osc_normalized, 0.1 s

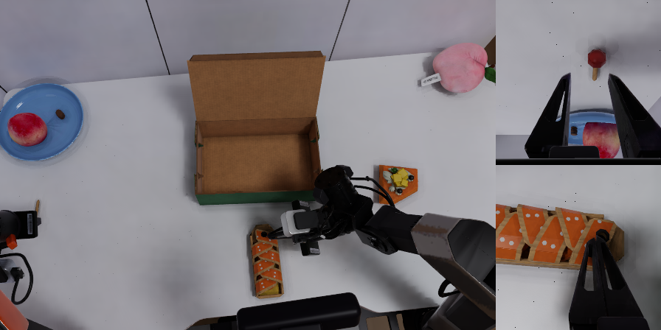R 212 -17 50, -3 83 -56, 100 5 2, 0. L 300 476 47, 31 -3 -95, 6 100 -2, 32. Camera 74 50 870, 34 -4 -94, -11 -99 0

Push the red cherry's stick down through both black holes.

[0.000, 0.000, 0.000, 0.000, 0.000, 0.000, 1.00, -0.003, -0.001, 0.002, 0.000, 0.000, 0.000, 0.30]
